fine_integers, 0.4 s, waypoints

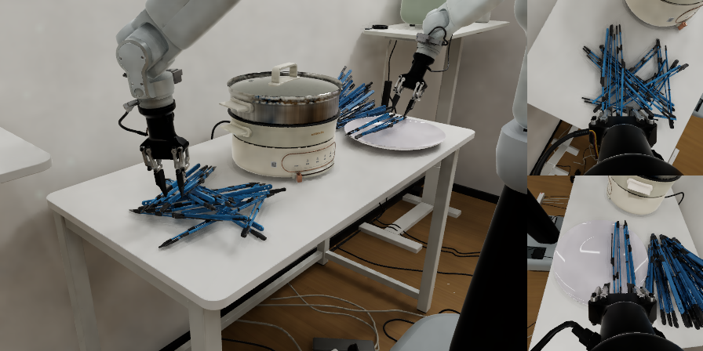R 522 -454 61, 14 42 -90, 99 -2 14, 44. L 574 426 68, -3 -9 -100, -87 -48 7, 35. Camera -132 948 483, 61 -69 -40, -75 -66 0
52247,-45402,6121,-20197,-20498,-5989,4401,57369,42551,6783,26247,-15417,303,3468

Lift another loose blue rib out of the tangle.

51951,-45368,7049,-20236,-20450,-5999,4410,57353,42272,5557,26236,-15461,321,3505
